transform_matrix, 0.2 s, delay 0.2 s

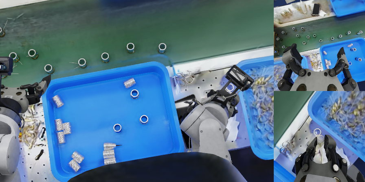R 371 -299 27, 44 -50 -74, -76 -65 -1, 23. L 452 244 223, 80 -11 -59, -15 -99 -1, 121. Camera 185 -2 1039, 23 -3 -97, -13 -99 0
right matrix: 0.482 -0.757 0.440 0.371 -0.565 -0.653 -0.505 -0.299 0.670 -0.005 -0.743 0.027; gripper: 0.023
left matrix: 0.586 -0.149 0.796 0.452 -0.097 -0.989 -0.114 0.244 0.804 -0.011 -0.594 0.223; gripper: 0.121

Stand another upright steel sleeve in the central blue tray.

right matrix: 0.544 -0.684 0.486 0.370 -0.510 -0.729 -0.456 -0.298 0.666 0.000 -0.746 0.036; gripper: 0.000
